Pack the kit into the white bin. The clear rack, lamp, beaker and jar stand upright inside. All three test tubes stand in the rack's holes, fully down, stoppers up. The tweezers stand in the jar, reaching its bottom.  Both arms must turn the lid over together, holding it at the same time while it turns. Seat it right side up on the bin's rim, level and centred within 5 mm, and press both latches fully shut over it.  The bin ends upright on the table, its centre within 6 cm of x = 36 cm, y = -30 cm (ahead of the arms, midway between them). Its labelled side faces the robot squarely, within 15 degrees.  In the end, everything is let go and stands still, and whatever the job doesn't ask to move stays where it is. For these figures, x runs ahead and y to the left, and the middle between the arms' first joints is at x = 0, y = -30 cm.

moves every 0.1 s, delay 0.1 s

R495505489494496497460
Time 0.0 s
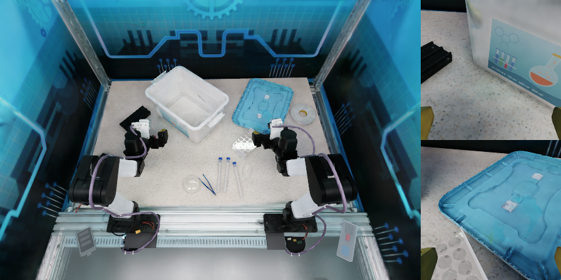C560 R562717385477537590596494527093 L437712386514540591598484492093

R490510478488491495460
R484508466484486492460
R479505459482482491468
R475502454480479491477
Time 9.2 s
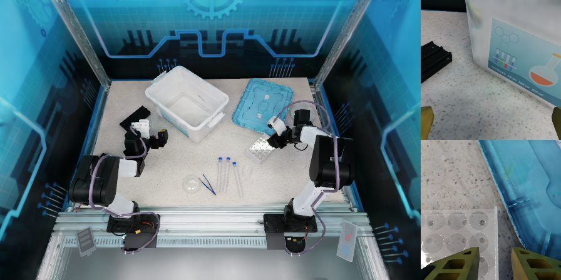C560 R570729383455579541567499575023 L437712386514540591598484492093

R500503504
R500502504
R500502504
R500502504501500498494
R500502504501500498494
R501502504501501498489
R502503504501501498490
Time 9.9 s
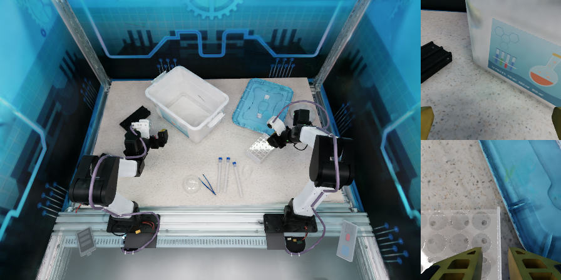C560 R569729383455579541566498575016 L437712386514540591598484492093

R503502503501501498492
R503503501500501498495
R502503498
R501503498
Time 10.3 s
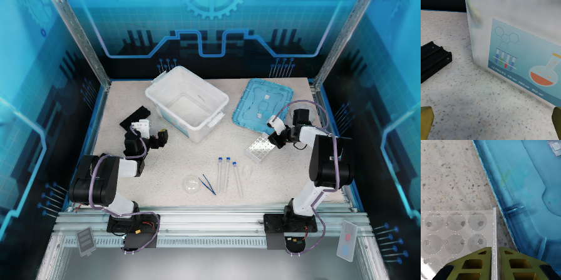C560 R570729384456579543566496575003 L437712386514540591598484492093

R501503497
R501503497
R500500494497500500500
R500498490495500500500
R500490489494500500500
R500481489494500500500
R500474491495500500500
R500467494498500500500
R499463500502500501500
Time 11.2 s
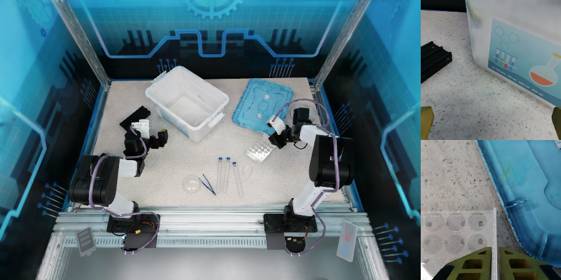C560 R570728382458582539567499574003 L437712386514540591598484492093

R498460507506499501500
R497461512509499502500
R497463513509499502500
R496466511509499503500
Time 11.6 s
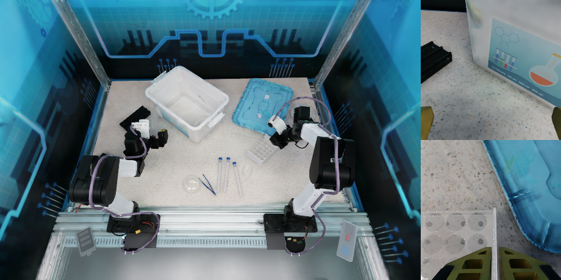C560 R571727381459584537567500574003 L437712386514540591598484492093

R496467511509499503500
R496467511509499503500
R496467511508499503500
R496471510508499503500
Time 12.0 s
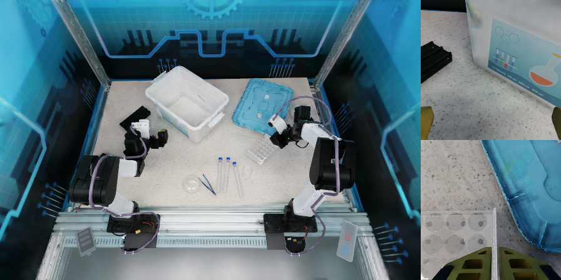C560 R571724381460583538567499574003 L437712386514540591598484492093

R495481507505499503500
R495493501502498504500
R496499499500498503500
R497500500
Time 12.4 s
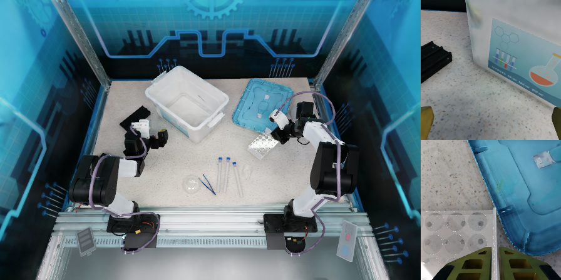C560 R571718383458580543567495574003 L437712386514540591598484492093

hold
hold
hold
R501502501
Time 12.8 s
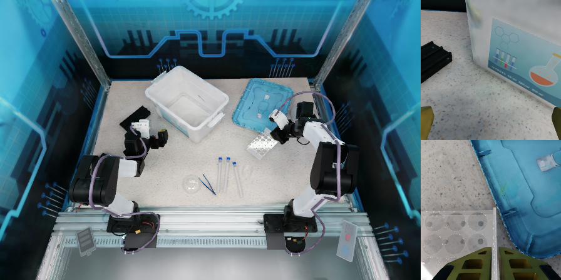C560 R570718383457579543567496574003 L437712386514540591598484492093

R501502500
R501502500
R501502500
R501502500
R501502500
R503486498497508500500
R504469496494515500500
R504464498496523500500
R503464499499528498500
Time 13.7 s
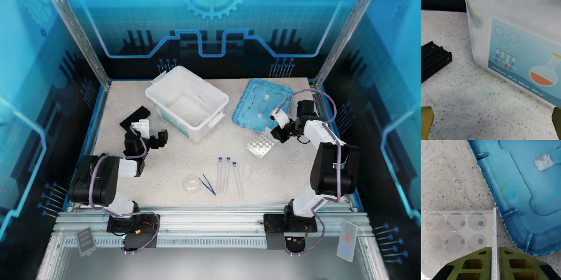C560 R570714384458580543571499571003 L437712386514540591598484492093

R500477497500531498500
R500488496499533499500
R500498495499535499500
R501503495500536499500
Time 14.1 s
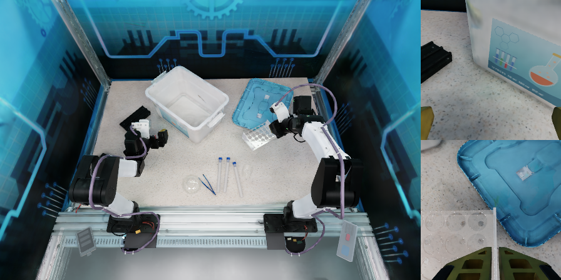C560 R566705383469580551585499553003 L437712386514540591598484492093

R502504498503537499500
R504504501505538499500
R505505502507539499500
R506506503509540499500
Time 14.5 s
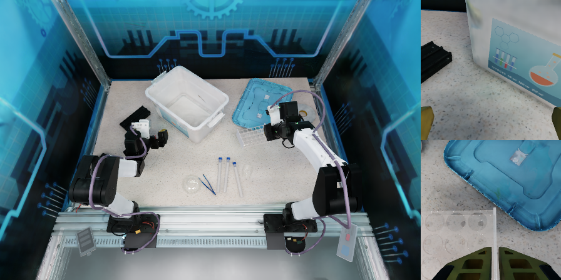C560 R562708379483582555596501529003 L437712386514540591598484492093

R507509503510540500500
R508510504511540500500
R508511504510536499500
R507513503508531498500
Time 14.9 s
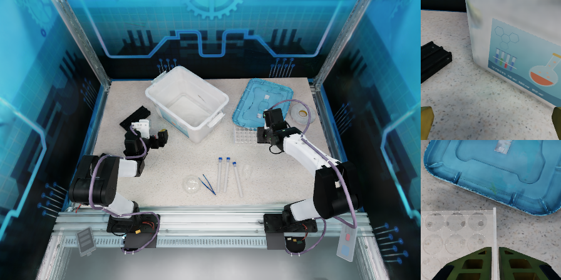C560 R558713377499581559600501501003 L437712386514540591598484492093

R506517503506524497500
R505519502505519497500
R504518503506514497500
R504518504506511497500
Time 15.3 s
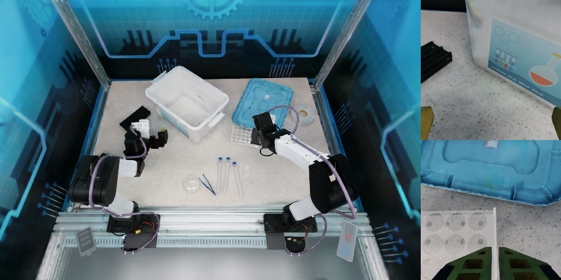C560 R555717377508581559599501485003 L437712386514540591598484492093

R504518504506509497500
R505518505506507496500
R507517503505506496500
R508515502504505495500
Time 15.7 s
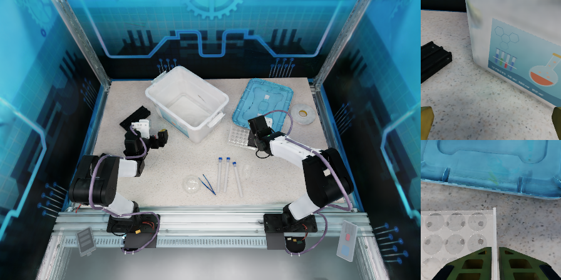C560 R553723377509581558598502483003 L437712386514540591598484492093

R509512501504505495500
R509508501504505495500
R510509499504505495500
R511509498503505495500
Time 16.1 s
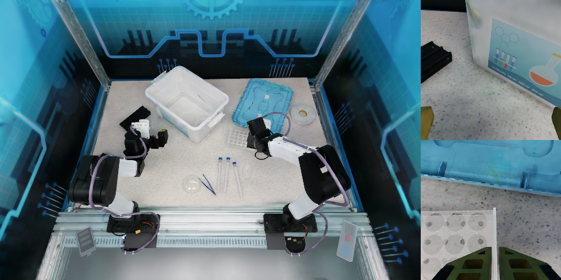C560 R552726378509581558598502483003 L437712386514540591598484492093

R512510497502505494500
R512510496502505494500
R512510496502505494500
R512508496502505494500
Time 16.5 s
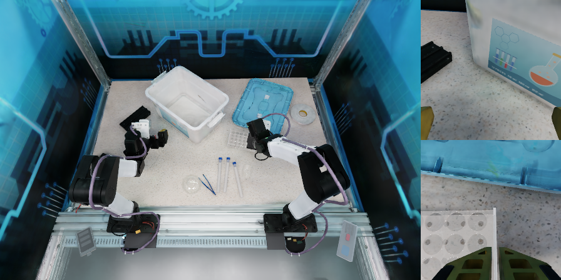C560 R553728377509582557599501483003 L437712386514540591598484492093

R512507497502505494500
R511505498503505494500
R511505498503505494500
R511505498503505494520
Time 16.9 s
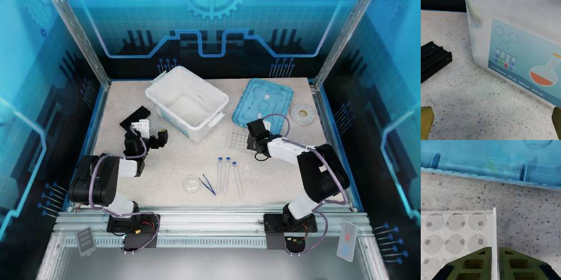C560 R553728376509582557599501483003 L437712386514540591598484492093

R512505498503505495520
R511504498502505495514
R509503499502504496500
R507502499501503497500
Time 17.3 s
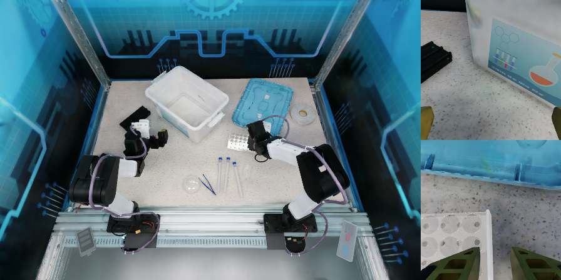C560 R554729376513580558598499481022 L437712386514540591598484492093

R505502498
R504502498
R502502497
R502502497
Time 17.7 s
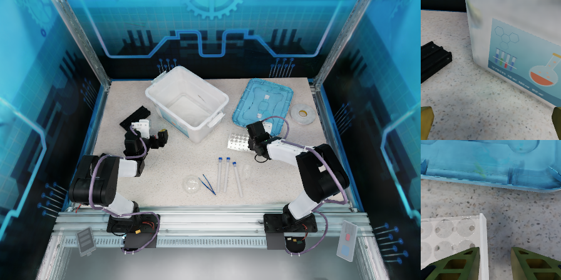C560 R555729377515579559598498478022 L437712386514540591598484492093

R502502497
R501502498
R501502497
R501502497
R501502498
R501502498
R501502498
R501502498
R501502498
R501502498
R502485488493497497500
R503467478487494494500
R489448486491488496500
R472431503501482501500
R451427515508477505512
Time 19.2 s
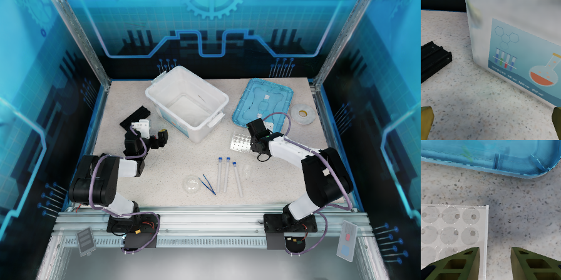C560 R556723372518584551598489483022 L437712386514540591598484492093

R440430516509474507512
R433435515508473507507
R450450512507480506500
R449454512506480506500
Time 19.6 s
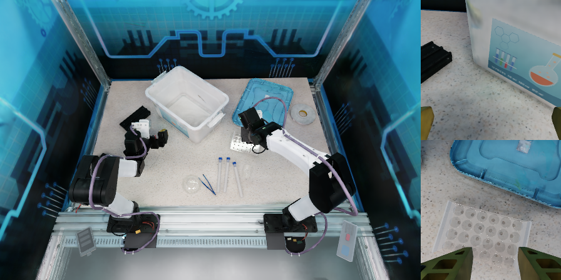C560 R542706375504581558600492504034 L437712386514540591598484492093

R451463510504481505500
R444461512505480506500
R442460511506480507500
R454466509505484506500
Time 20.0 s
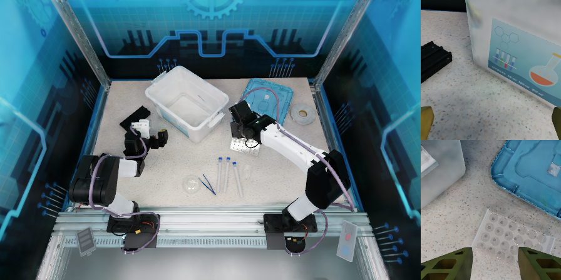C560 R530699377495581559598493519034 L437712386514540591598484492093

R454467509505484506500
R451467509505483506500
R444465510506481507500
R451467508506483508500
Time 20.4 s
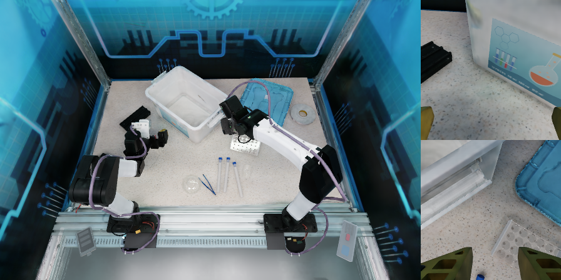C560 R520695379487580559595492531034 L437712386514540591598484492093

R451468507506483508500
R449468507505482507500
R441466509506480508500
R450469506506482508500
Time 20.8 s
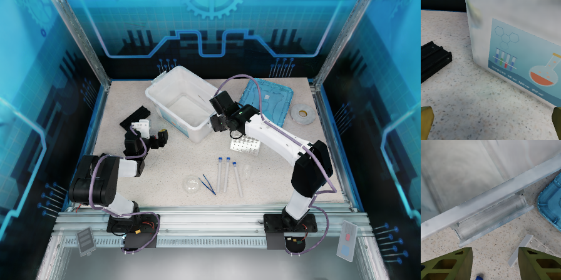C560 R508691381479579557590493543034 L437712386514540591598484492093

R451471504505482507500
R448471504505481507500
R439469506506479508500
R450473503505482508500
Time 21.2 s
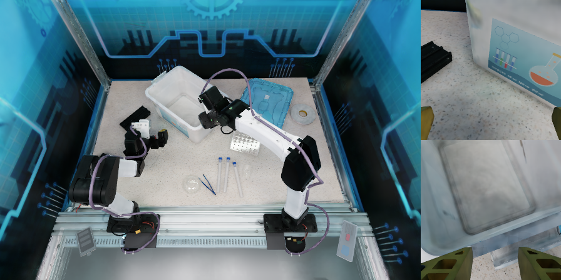C560 R497688383470578555584493555034 L437712386514540591598484492093

R451475503505483508500
R450474505505483508500
R446472507506483509500
R449475506506484509500
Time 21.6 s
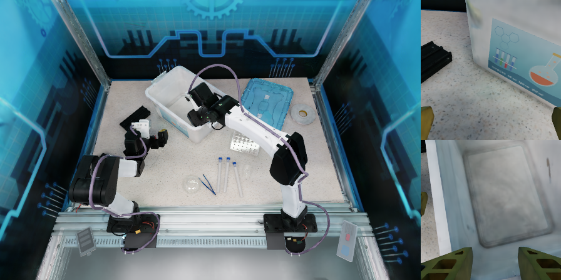C560 R486687386463577552576494564034 L437712386514540591598484492093

R455477504505486509500
R461478503505487509500
R463478503505487509500
R465479502506487509500
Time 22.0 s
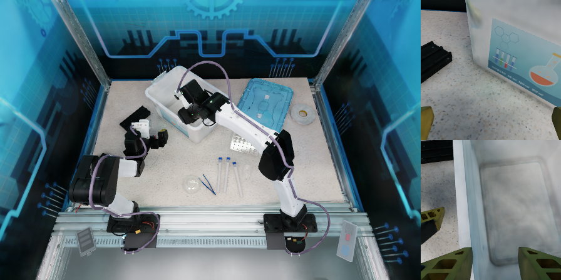C560 R476687388457576549571494571034 L437712386514540591598484492093

R464479504507488510500
R466481504507489511500
R466481506508491512500
R469476506508492513500
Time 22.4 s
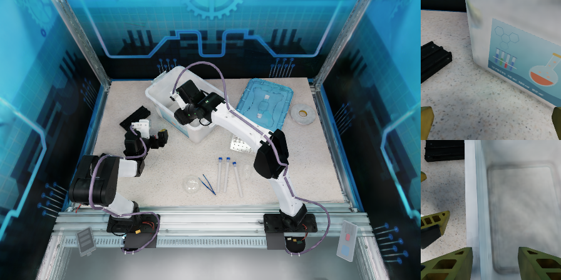C560 R472690389455576547566494574034 L437712386514540591598484492093

R473477505508493512500
R476479502506494511500
R479484501505494509500
R481488499504494508500
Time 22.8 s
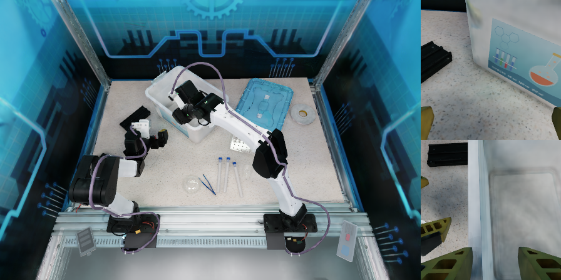C560 R471690390453574548566494575034 L437712386514540591598484492093

R482491498503494507500
R482492498503494507500
R482488499504495508500
R481486499504495508500
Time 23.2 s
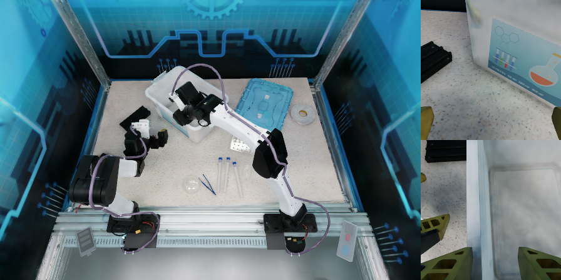C560 R471692390454575547566494575034 L437712386514540591598484492093

R482485499504495508500
R483485498503495507500
R483485498503495507500
R483485498503495507500
R484485499503495507500
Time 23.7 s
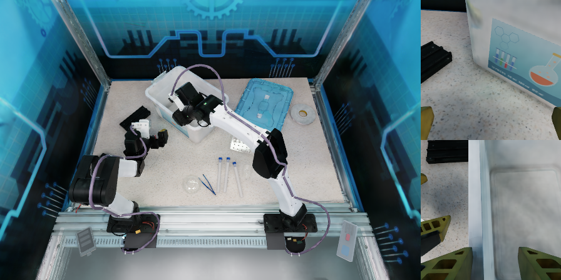C560 R470692389453575547565494576034 L437712386514540591598484492093

R487486501503496506500
R491488503503498505500
R495490504503499504500
R497491503502500503500
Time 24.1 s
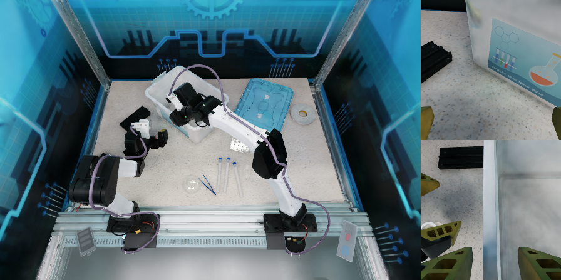C560 R467691389448572546563496578034 L437712386514540591598484492093

R499493502
R501495502
R501496501
R501498501
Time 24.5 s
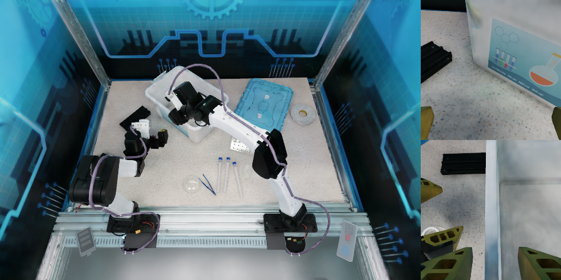C560 R466689389446570547562496578034 L437712386514540591598484492093

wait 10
R498500502502500502500
R494500505504500504500
R495507504504500503500
R498516501
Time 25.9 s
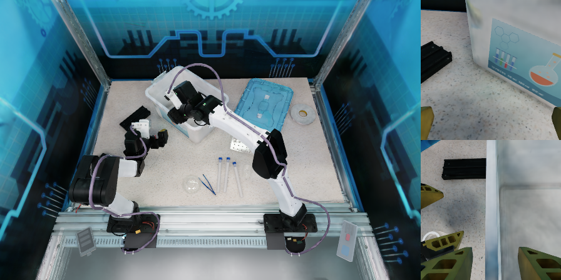C560 R465688390444568548563496578034 L437712386514540591598484492093

R501515499
R502511498501500500500
R502505498501500500500
R503507498
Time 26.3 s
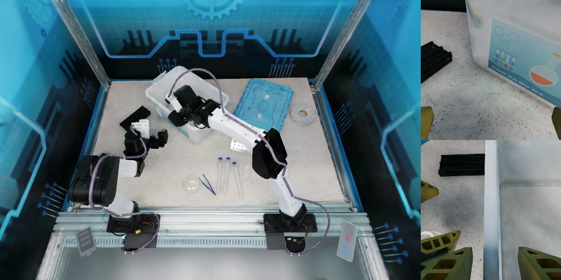C560 R465694390445568548563496578034 L437712386514540591598484492093

R503505497
R504506496500500499492
R505506496500500499492
R505505496500500499495
